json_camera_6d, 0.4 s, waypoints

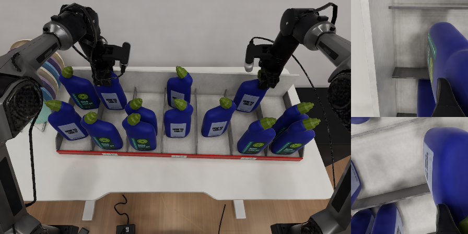R 284 -114 676, -1 49 87, 23 -85 47, 34. L -216 -124 674, 0 45 89, 0 89 -45, 34. Camera 725, 1 -51 -86
{"right": {"position": [0.284, -0.114, 0.676], "rotation": [-0.972, -0.206, 0.109, 0.233, -0.849, 0.474], "gripper": 0.034}, "left": {"position": [-0.216, -0.124, 0.674], "rotation": [1.000, 0.004, 0.001, -0.003, 0.891, -0.455], "gripper": 0.034}}

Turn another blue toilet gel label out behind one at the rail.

{"right": {"position": [0.282, -0.106, 0.672], "rotation": [-0.870, -0.435, 0.232, 0.493, -0.750, 0.441], "gripper": 0.000}, "left": {"position": [-0.216, -0.121, 0.676], "rotation": [0.955, -0.261, 0.139, 0.295, 0.847, -0.442], "gripper": 0.000}}
